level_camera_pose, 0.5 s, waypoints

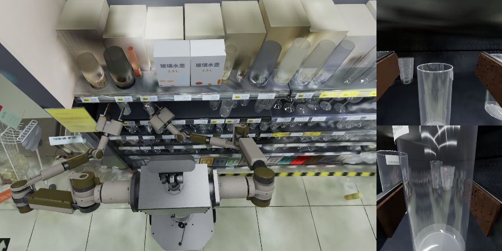R -260 1146 730, -72 -19 67, 69 0 73, 59. L -438 1068 672, 26 -25 93, 96 1 -27, 84. Camera 1230, 0 89 46, 100 0 0
R435786433428481567569500573059 L391767418526475593596501473084

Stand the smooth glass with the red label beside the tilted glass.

R430785434426484565566500575018 L390767418526476594596500473084
